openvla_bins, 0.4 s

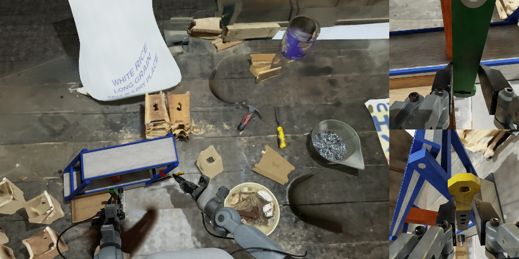R -80 195 1350, -69 -47 55, 48 27 83, 18. L -335 284 1356, -12 -60 79, 99 -8 10, 25. Camera 1494, 1 -43 -90

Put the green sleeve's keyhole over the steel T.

128 128 128 128 128 128 11 130 132 152 127 127 111 30
